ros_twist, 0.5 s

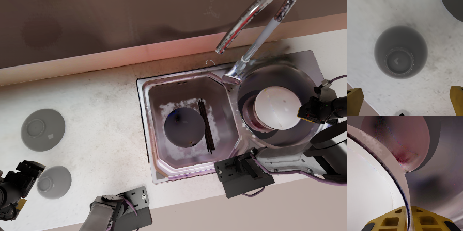R 104 -487 67, 10 8 -99, -62 -78 -13, 3. L 144 433 137, 10 12 -99, 77 -64 0, 86. Camera 98 3 699, 22 -7 -97, -29 -96 0

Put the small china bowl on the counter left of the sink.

right_twist: {linear: {x: 0.001, y: 0.161, z: 0.123}, angular: {x: -0.04, y: -0.03, z: 0.04}}
right_gripper: {position: 0.000}
left_twist: {linear: {x: 0.000, y: 0.000, z: 0.000}, angular: {x: 0.00, y: 0.00, z: 0.00}}
left_gripper: {position: 0.085}
